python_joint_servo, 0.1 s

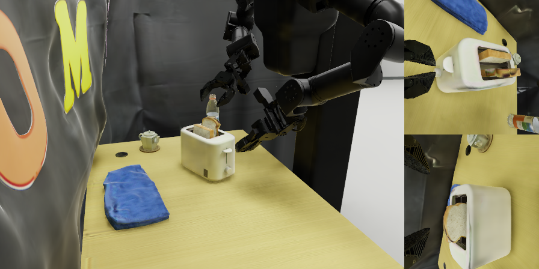R joints 25 -64 45 -145 139 -15 47, 238 -119 242, 71 28 -64, -38 92 -2, 95. L joints 14 68 -56 -130 8 21 9, 179 105 137, 41 -56 -72, -90 -36 -23, 13. Camera 613 1130 618, -26 -90 -36, -96 28 0
right.servo_j([0.436, -1.118, 0.779, -2.524, 2.432, -0.269, 0.821])
right.gripper.move(0.095)
left.servo_j([0.236, 1.194, -0.981, -2.275, 0.137, 0.371, 0.165])
left.gripper.move(0.013)

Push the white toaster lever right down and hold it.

right.gripper.move(0.094)
left.servo_j([0.133, 1.142, -0.892, -2.335, 0.367, 0.545, 0.002])
left.gripper.move(0.005)
